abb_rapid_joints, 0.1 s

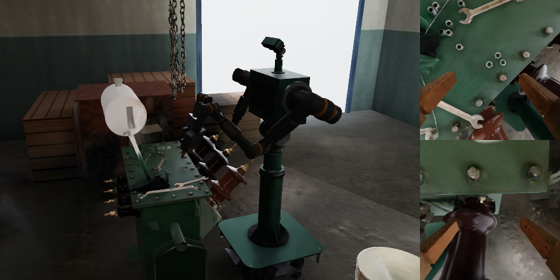R joints 113 -83 72 120 9 -124 -155, 359 -436 43, 28 -1 -96, -4 -100 0, 72. L joints -118 -124 141 -80 1 99 -8, 485 -57 104, 26 -31 -91, -77 -64 0, 70. Camera 986 1678 838, -32 -88 -34, -94 34 0
T_ROB_R: MoveAbsJ [112.8,-83.3,71.6,119.7,9.3,-123.7,-155.0], vmax, fine, tool0;
T_ROB_R: g_MoveTo 72.0;
T_ROB_L: MoveAbsJ [-117.9,-124.1,140.9,-79.7,0.9,98.7,-8.3], vmax, fine, tool0;
T_ROB_L: g_MoveTo 70.3;

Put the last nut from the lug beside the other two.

T_ROB_R: MoveAbsJ [112.9,-83.1,71.9,119.7,9.6,-123.9,-155.2], vmax, fine, tool0;
T_ROB_L: MoveAbsJ [-118.0,-124.1,141.0,-83.5,0.6,102.7,-8.3], vmax, fine, tool0;
T_ROB_L: g_MoveTo 72.0;
